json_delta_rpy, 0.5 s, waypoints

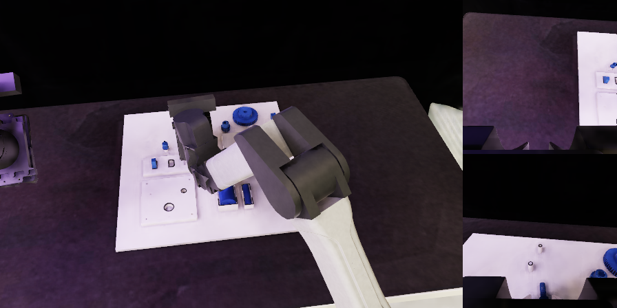R 572 -65 21, 94 0 -34, 0 -100 0, 26. L 378 227 192, 64 0 -77, 0 -100 0, 25. Camera -128 -10 731, 67 -14 -73, -21 -98 -1

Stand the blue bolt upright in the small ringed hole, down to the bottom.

{"right": {"position": {"x": 2.1, "y": -3.2, "z": -3.4}, "rotation": {"roll": 0.4, "pitch": 0.0, "yaw": 1.2}}, "left": {"position": {"x": -0.1, "y": -0.1, "z": 0.0}, "rotation": {"roll": 0.1, "pitch": 0.0, "yaw": 0.1}}}
